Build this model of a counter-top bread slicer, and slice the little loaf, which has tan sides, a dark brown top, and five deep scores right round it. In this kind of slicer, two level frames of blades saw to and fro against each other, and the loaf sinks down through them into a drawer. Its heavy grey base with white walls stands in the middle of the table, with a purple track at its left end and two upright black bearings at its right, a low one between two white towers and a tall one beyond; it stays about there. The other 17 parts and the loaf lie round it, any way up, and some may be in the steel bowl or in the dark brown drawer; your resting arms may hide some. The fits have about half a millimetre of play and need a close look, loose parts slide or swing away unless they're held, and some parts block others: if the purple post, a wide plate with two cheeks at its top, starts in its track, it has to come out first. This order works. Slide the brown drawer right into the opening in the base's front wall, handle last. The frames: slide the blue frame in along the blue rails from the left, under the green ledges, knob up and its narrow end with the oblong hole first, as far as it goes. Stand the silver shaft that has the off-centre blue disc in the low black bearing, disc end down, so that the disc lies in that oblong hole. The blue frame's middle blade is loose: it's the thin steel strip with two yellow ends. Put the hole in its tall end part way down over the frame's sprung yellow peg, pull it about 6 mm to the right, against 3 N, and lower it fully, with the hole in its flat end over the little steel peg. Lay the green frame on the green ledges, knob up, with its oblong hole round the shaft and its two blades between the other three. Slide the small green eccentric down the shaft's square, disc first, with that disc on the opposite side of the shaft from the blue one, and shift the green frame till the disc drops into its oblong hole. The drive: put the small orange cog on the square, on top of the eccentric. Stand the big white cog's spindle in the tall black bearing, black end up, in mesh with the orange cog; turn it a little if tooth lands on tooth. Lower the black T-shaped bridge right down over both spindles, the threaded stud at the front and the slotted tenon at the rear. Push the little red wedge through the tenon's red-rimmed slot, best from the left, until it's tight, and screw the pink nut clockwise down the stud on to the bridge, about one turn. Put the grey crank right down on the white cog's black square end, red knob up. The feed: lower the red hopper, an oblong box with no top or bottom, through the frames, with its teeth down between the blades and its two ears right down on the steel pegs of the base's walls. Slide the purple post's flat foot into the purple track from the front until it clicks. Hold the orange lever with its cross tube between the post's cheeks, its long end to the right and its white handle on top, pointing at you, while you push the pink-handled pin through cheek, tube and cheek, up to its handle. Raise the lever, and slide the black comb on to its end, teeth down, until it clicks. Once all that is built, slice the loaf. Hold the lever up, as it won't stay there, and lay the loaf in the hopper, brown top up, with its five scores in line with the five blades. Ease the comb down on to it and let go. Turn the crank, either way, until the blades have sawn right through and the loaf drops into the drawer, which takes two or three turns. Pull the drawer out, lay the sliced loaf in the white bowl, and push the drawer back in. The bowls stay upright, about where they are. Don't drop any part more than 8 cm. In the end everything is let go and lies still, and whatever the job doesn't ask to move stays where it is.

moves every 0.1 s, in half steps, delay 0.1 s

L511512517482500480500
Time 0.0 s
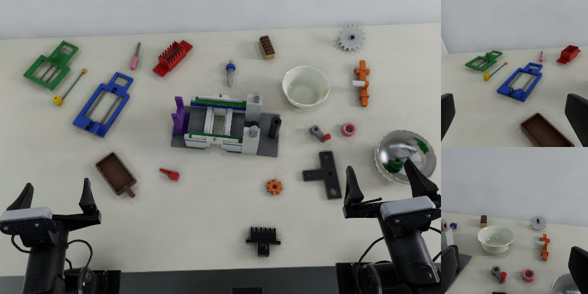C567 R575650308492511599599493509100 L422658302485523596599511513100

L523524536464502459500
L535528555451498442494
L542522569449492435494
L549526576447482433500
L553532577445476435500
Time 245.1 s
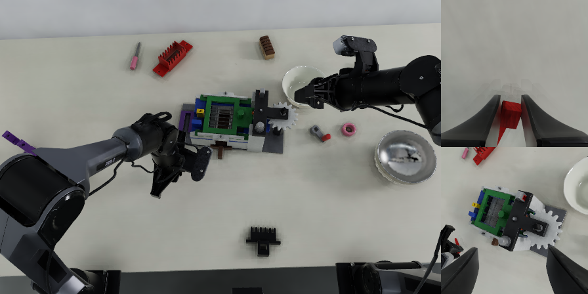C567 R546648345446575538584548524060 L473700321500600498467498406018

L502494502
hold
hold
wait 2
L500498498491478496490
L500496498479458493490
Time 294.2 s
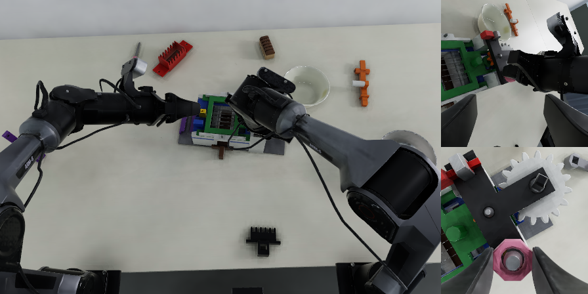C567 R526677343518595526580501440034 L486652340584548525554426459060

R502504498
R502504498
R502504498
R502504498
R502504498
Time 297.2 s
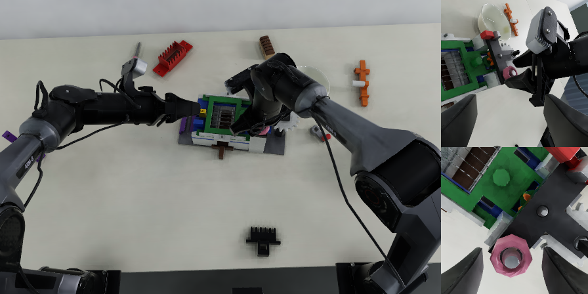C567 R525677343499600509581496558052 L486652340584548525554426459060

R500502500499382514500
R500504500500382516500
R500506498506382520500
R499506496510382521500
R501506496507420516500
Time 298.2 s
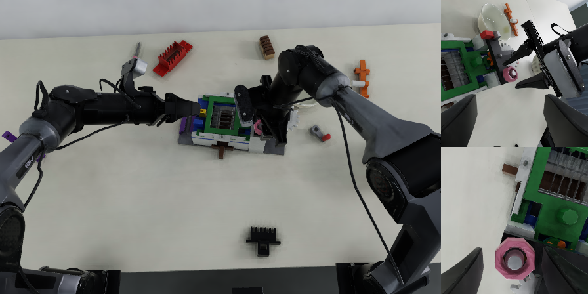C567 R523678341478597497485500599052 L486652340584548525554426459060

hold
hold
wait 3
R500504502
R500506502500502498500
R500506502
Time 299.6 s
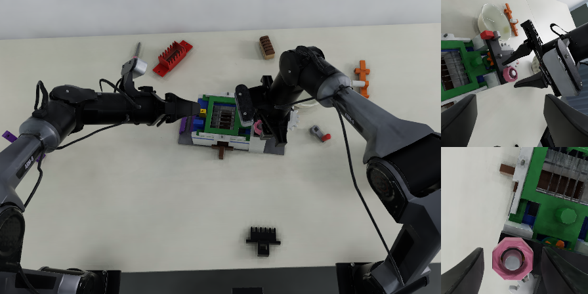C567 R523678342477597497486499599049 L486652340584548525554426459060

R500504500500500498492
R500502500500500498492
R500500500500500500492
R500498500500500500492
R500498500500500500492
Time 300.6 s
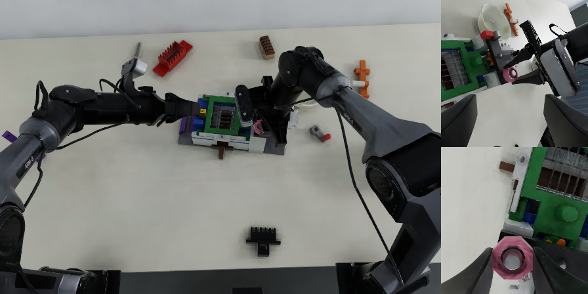C567 R524679342478598497488500599034 L486652340584548525554426459060

R500504502499556504500
R500504502499576504500
R500504502500588502500
R498504502500592502500
R498504502500592502500
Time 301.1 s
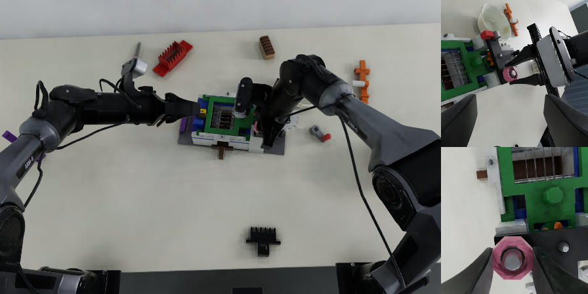C567 R524679342479597506530501595034 L486652340584548525554426459060

R499504504502592502500
R499504504502592502500
R499504504502592502500
R499504504501594504500
R499504504501594504500
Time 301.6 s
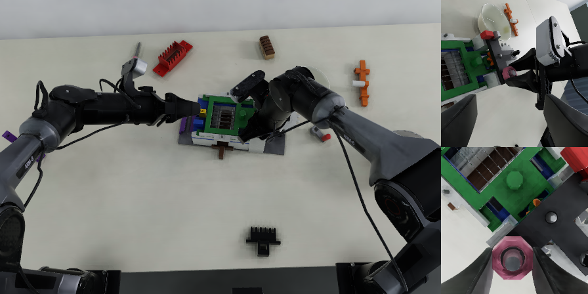C567 R525679343488598517582500558034 L486652340584548525554426459060

R499504504502592502500
R501504504502592502500
R501504504500590502500
R501504504500588502500
R501504504500572500500
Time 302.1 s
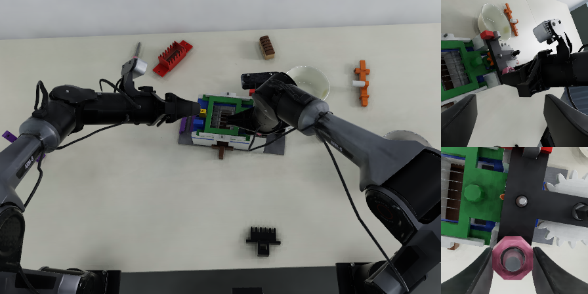C567 R525679342501598522600500497034 L486652340584548525554426459060

R503504505500560500500
R503504503500550500500
R502504502500548500500
R502504502500546500500
R503504503498546498500
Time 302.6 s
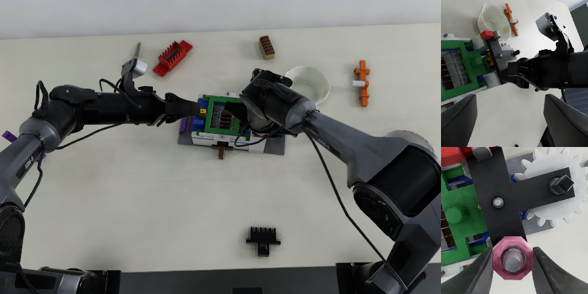C567 R526680342509598520590500457034 L486652340584548525554426459060

R503504503498546498500
R503504503498546498500
R503504503500532500500
R503504503500516498500
R502504502
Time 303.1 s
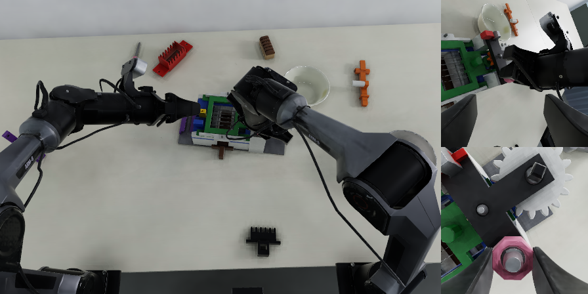C567 R526680342515598516574500433034 L486652340584548525554426460060

R502504502
R502504502
R503502503
R502502502
hold
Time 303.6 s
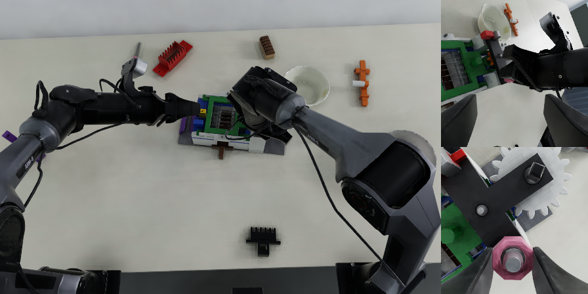C567 R526680342516597516574499433034 L486652340584548525554426460060

hold
hold
hold
R500502500500500500519
R500502500500500500519
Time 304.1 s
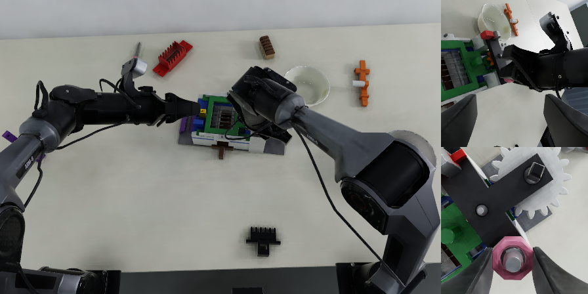C567 R526680342516597516574499433037 L486652340584548525554426460060

R500500500500500502512
R500494500
R500494500
R502494500
R502494500
R500494498
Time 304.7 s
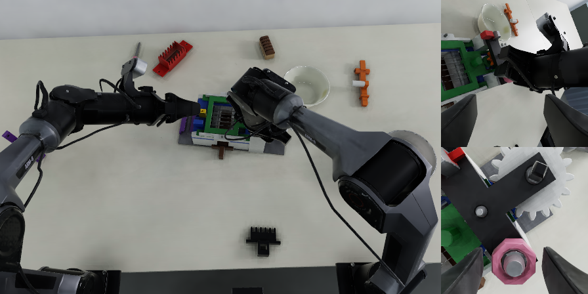C567 R526681342516597516574498433052 L486652340584548525554426460060

R500496498
R502484498498492500500
R504472499497484497500
R504478499492442492500
R502486500486406489500
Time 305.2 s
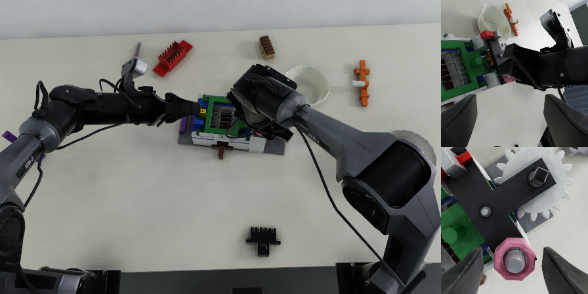C567 R526678343515598517578499438052 L486652340584548525554426460060

R500496498481380486500
R498502498481370484500
R498502498483366486500
R498504500485366486500
R498504498487366487500
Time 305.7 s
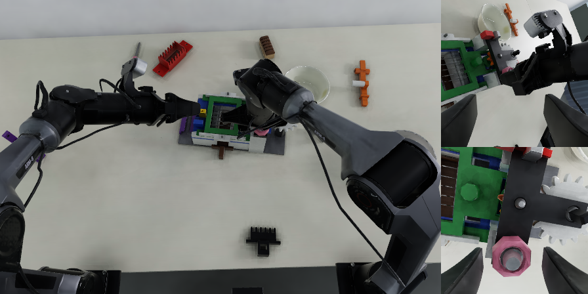C567 R525678343510598514598488516052 L486652340584548525554426460060

R498506498488366489500
R498506500490364490500
R498504500492364492500
R496504499493364492500
R496504499495364493500
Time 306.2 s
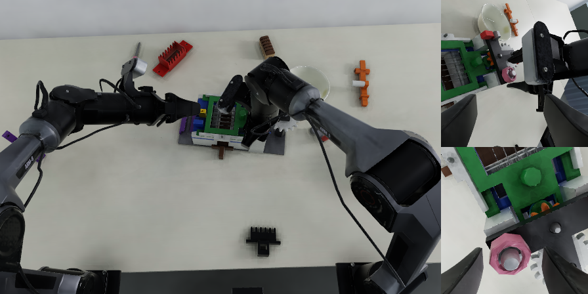C567 R525679343504599511543488589052 L486652340584548525554426460060

R496504499497364493500
R496506499499364496500
R496506499501366496500
R496506499501366496500
R496504499502408498500
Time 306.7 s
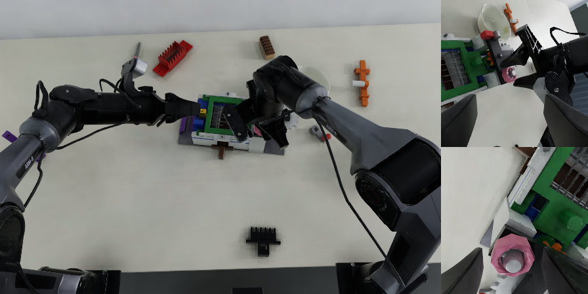C567 R524680342497600508452491587052 L486652340584548525554426460060

R497502497500452500500
R498502498500484500500
hold
R498500498500498500495
R498500498500500502495
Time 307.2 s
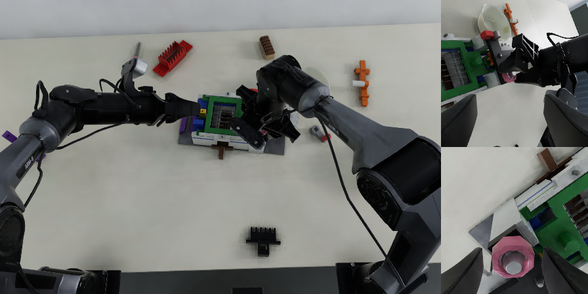C567 R524680341495600507428492569051 L486652340584548525554426460060

R498502500500500502492
R498502500500500500492
R498500500500500500492
R500500500500500500492
R500500500500500500492
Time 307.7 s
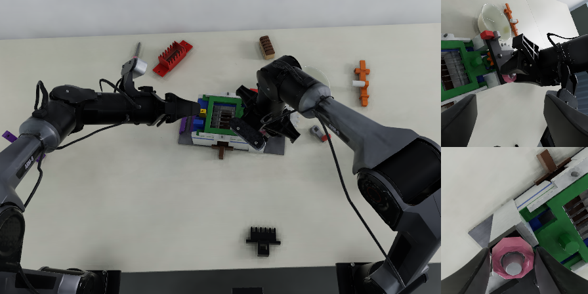C567 R524680341495600507428491569038 L486652340584548525554426460060

R500500500500500500492
R500500500500500500492
R500500500500500500495
R500500500500500500495
R500502500497542503506
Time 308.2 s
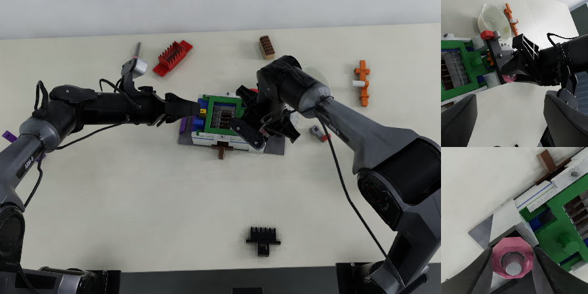C567 R524680341495600507428491569034 L486652340584548525554426460060

R500502500494586507500
R500502500492620510500
R498502500491630512500
R498502502492614510500
R498502502494600509500
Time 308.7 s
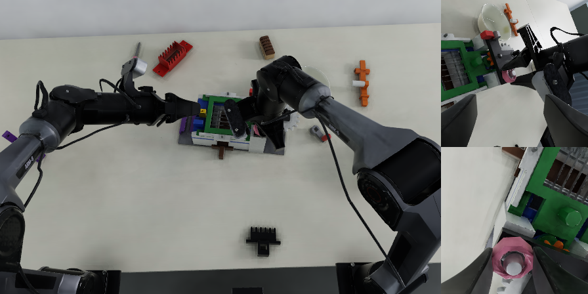C567 R524680342495600508480492598034 L486652340584548525554426460060

R498502502494584507500
R498502502494578507500
R498502502496572507500
R498502502496570507500
R498502502497548505500
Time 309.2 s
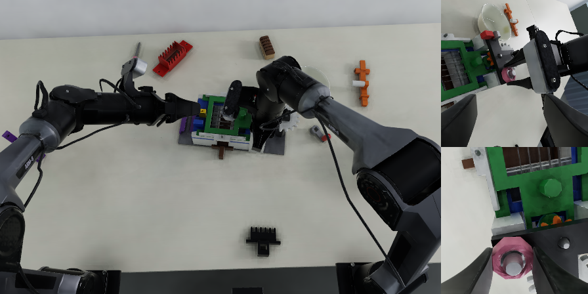C567 R524680342495600508535494593034 L486652340584548525554426460060

R498502502497528503500
R497502503500512502500
R498502502500506500500
hold
hold
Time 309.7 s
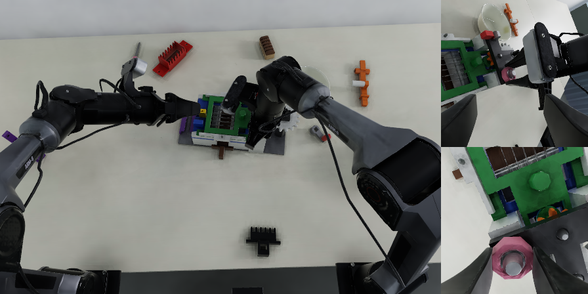C567 R524680343496600508549495587034 L486652340584548525554426460060

hold
hold
R498502502498522502500
R498502502497540503500
R498502502497554505500
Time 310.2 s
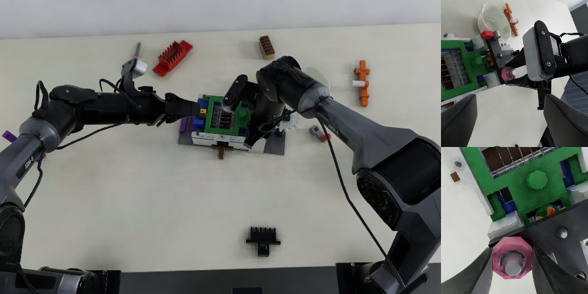C567 R524680343496600508555496583034 L486652340584548525554426460060

R500502502497560505500
R500502502497560505500
R500502502496562507500
R499502504497542505500
R499502504499522504500
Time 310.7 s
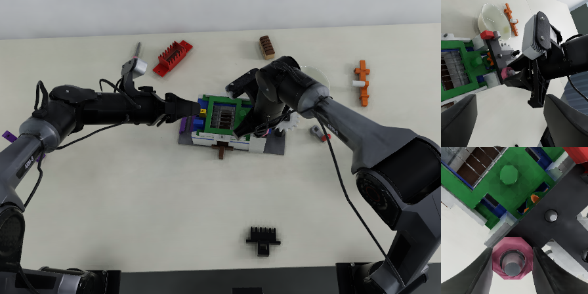C567 R525680343496600508583499556034 L486652340584548525554426460060

R500502502500512502500
R499500504500510502500
R499502504500508502500
R500502502500508502500
R500502502499526504500
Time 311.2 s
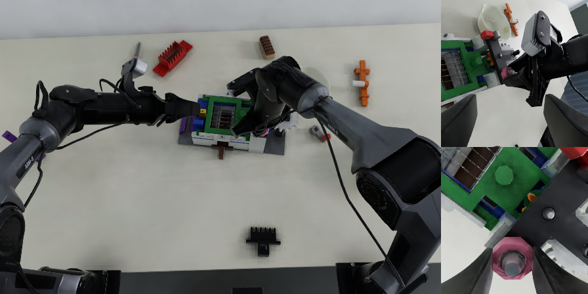C567 R525680343496600508585499552034 L486652340584548525554426460060

R499502504497546505500
R500502502497560505500
R500502502496568507500
R500502502496572507500
R500502500494572507506
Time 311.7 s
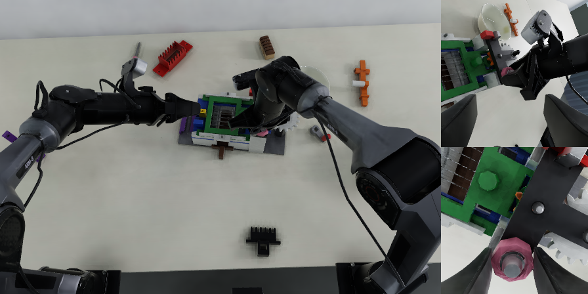C567 R525680343496600508596501527036 L486652340584548525554426460060

R500502500497554505500
R500502500497532503500
R500502498498512502500
hold
hold
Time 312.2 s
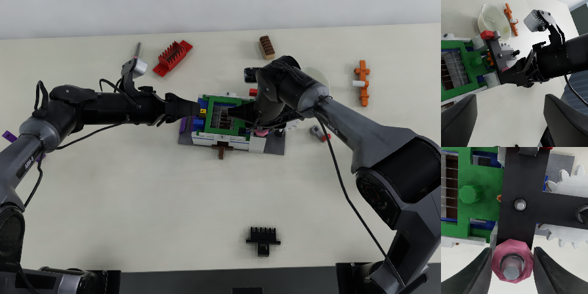C567 R525680343496600508600504499036 L486652340584548525554426460060

hold
hold
R500502498498498500517
R500502498500498500517
R500500498500496500510
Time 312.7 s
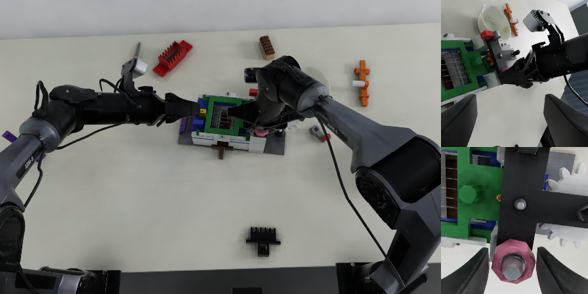C567 R525681343496600507600504498046 L486652340584548525554426460060

R504496501
R504498501
R504498501
R502498500
hold
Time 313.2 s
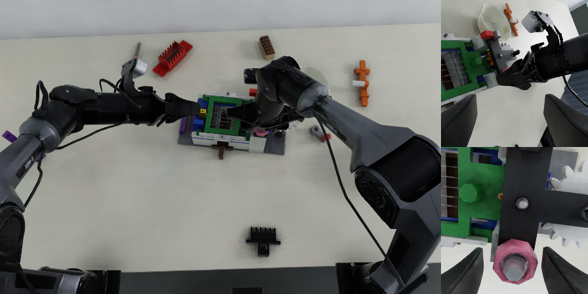C567 R525681343495600507600505498052 L486652340584548525554426460060

R502488500502484498500
R502480500503470497500
R502468500503464497500
R502460500503466497500
R502452502526480510500
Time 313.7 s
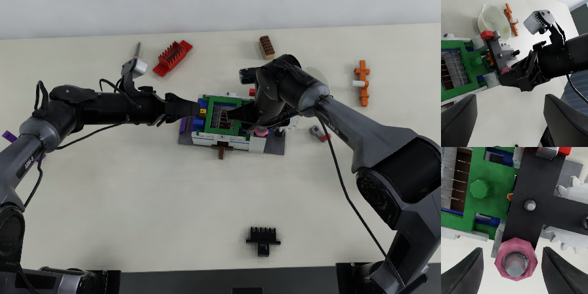C567 R524679343495600508599504513052 L486652340584548525554426460060

R499448504547490527500
R496464507541498526500
R494480511525498516500
R530496504511488506500
R566504496505476505500
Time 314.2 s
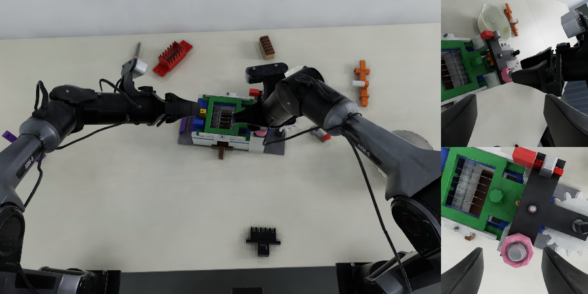C567 R525672343483595526597511522052 L486652340584548525554426460060

R589518497507470504491
R592528500510466502491
R589540505512466501495
R588546509513466499500
R586550511513470497488
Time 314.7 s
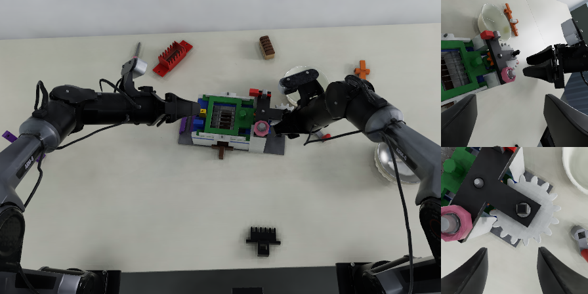C567 R544678343476594526590512541043 L486652340584548525554426460060

R583552512515470495488
R581558514513472495494
R581562514514474493500
R581564514514476493500
R581564514514476491500
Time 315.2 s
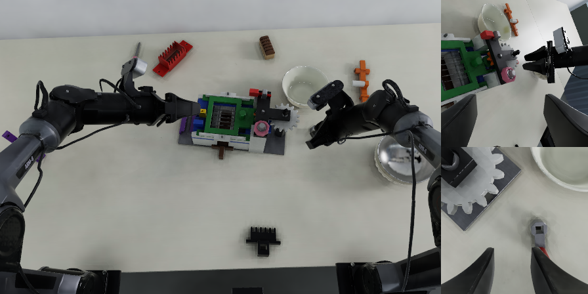C567 R561688345473592529580504559032 L486652340584548525554426460060

R551544509510484494500
R523522505505492497500
R504508501
R500506500
R498506500
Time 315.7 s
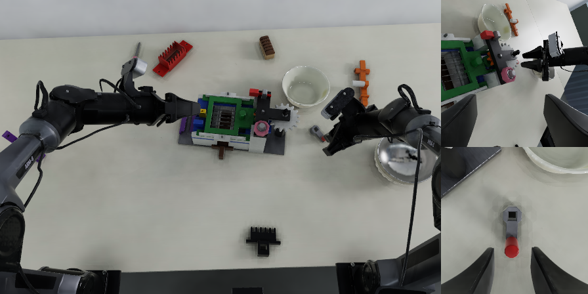C567 R569694346473591533574498567032 L486652340584548525554426460060

R498506500
R498506500
hold
hold
hold
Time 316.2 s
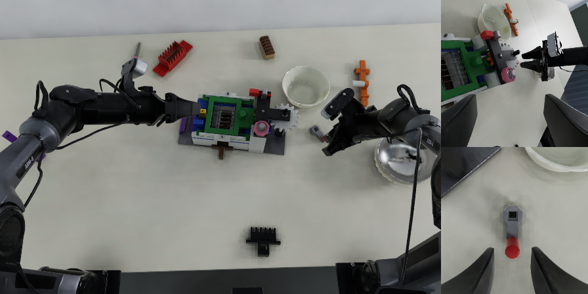C567 R569695346473591532575499566032 L486652340584548525554426460060

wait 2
R495518505498502502500
R490532510
R489532512498502502500
R489528514
R489522514
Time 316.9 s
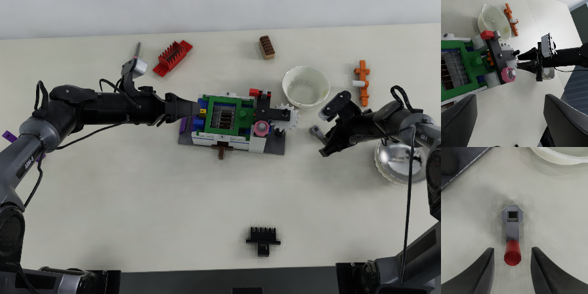C567 R569700347473591530576501565032 L486652340584548525554426460060

R488518516
R490514516
R490512516
R493504515
R493504513
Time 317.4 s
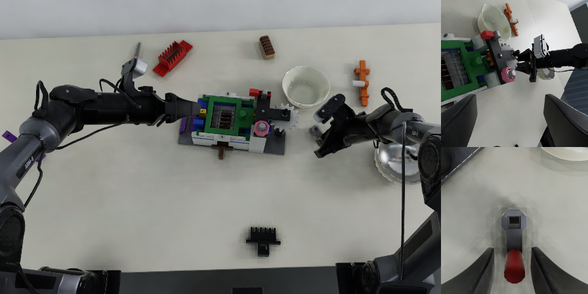C567 R567705348473592530577502564032 L486652340584548525554426460060

R493506513
R493508513
R493502513
R495498511
R495494511
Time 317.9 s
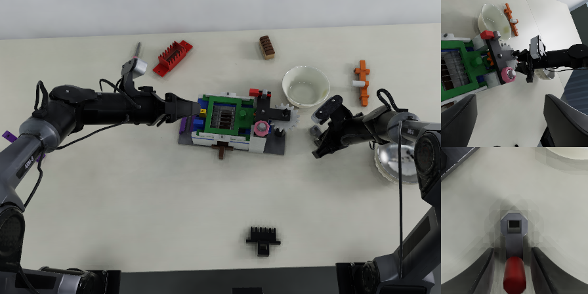C567 R567707348473592530577502564032 L486652340584548525554426460060

R496494509
R496494509
R496494509
R496496507
R497498503
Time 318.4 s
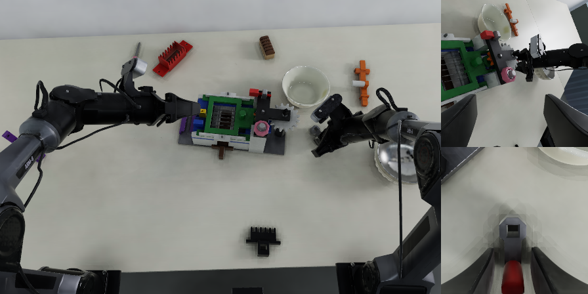C567 R566706349473591531576501565032 L486652340584548525554426460060

hold
hold
hold
R500500500500500502468
R500500500500500502468
R500500500500500500483
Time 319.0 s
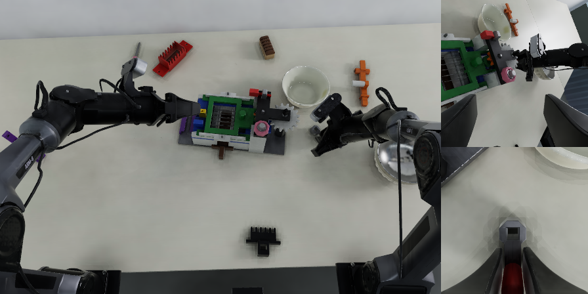C567 R566706350473591531576501565016 L486652340584548525554426460060

R500500500500500500487
R502500500500500500488
R500500498500500500488
R500492500
R500484500
R500464500
R500446500
R498454498
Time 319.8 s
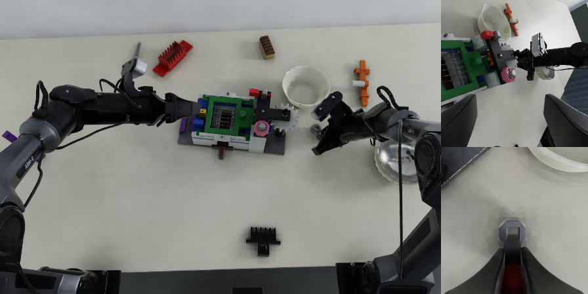C567 R567704350473591532576500565014 L486652340584548525554426460060

R497474495
R497488495
R497492495
R498492498
R498492498
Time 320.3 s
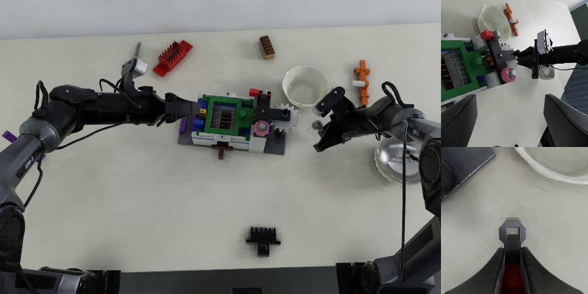C567 R566700350473591532576500565014 L486652340584548525554426460060

R498494498
hold
hold
hold
hold
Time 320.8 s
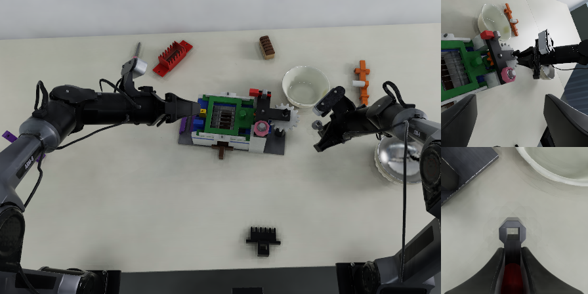C567 R566699350473591531576500565014 L486652340584548525554426460060

R488470499496506501490
R476438497491510502490
R466414497487516501490
R459408491484516499490
R449410489481520494490
R441410487480520489490
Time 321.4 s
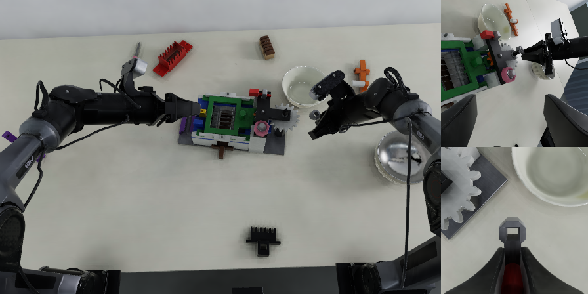C567 R561685350475593528581504559014 L486652340584548525554426460060

R429416488479522485490
R421422489478524481490
R437454490483520484490
R461488491487514487490
R480510496490508490490
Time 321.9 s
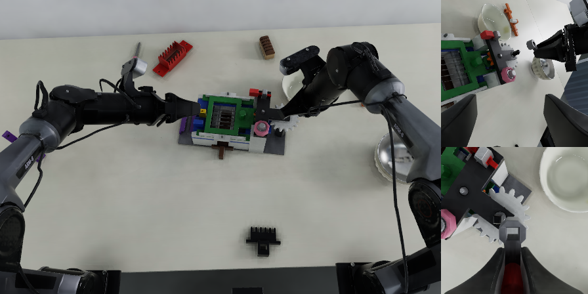C567 R546668348488597518588502547014 L486652340584548525554426460060

R484514499492506492490
R484514499493504494490
R482512500493504494490
R484512500495502495490
R490510500
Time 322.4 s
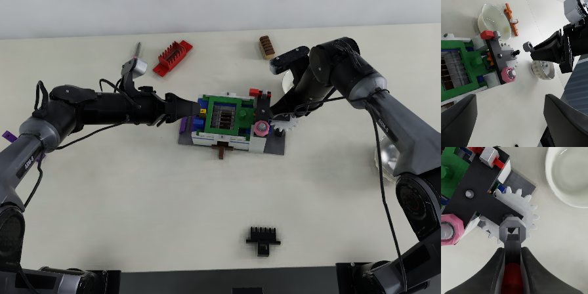C567 R543669348493599515590500543014 L486652340584548525554426460060

R496510499
R498508502
R498508502
R498508502
R498508500
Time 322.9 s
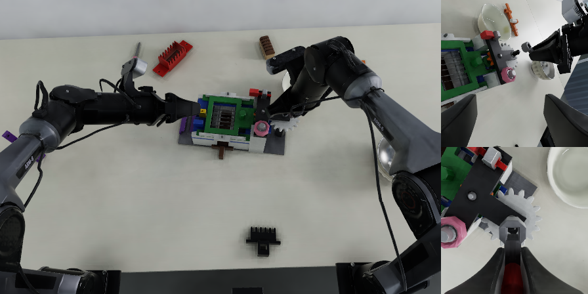C567 R542670348494599514590499543014 L486652340584548525554426460060

R498504500
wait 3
R500508500498498502490
R502514500495498503490
R500518498493498503490
R500512498493498503490
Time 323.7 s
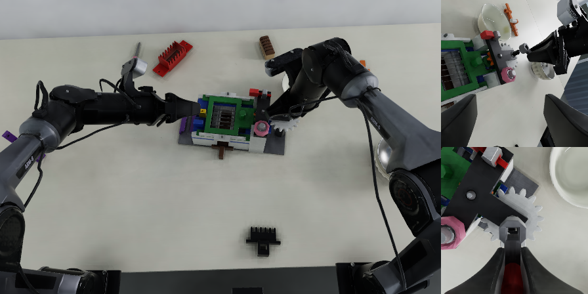C567 R542672348495599512590500544014 L486652340584548525554426460060

R500506498
hold
hold
hold
R502498500
